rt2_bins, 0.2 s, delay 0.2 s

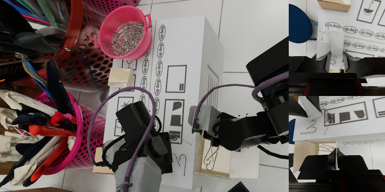R 165 99 -34, 58 64 -51, 68 -72 -14, 2. L 207 225 22, 30 42 -86, 83 -55 2, 42. Camera 0 5 697, 46 20 -86, -55 -70 -46

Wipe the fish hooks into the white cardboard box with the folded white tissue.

0 128 128 128 128 128 128 254 124 119 128 127 129 130 255
